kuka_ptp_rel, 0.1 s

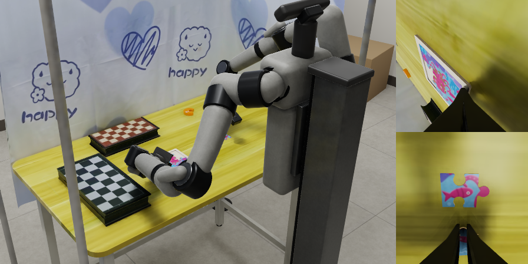R joints -64 16 -90 -48 -52 -45 -30, 459 -131 12, 0 1 -100, 1 100 1, 7. L joints 18 51 5 -114 -85 -57 -5, 371 184 13, 36 -67 -65, -9 67 -73, 0. Camera -818 1024 969, 67 -55 -49, -64 -77 0

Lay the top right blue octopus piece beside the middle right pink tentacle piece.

R: GRIP(19.8)
L: PTP_REL {A1 0.01, A2 -0.04, A3 -0.04, A4 -0.06, A5 0.04, A6 0.03, A7 -0.11}
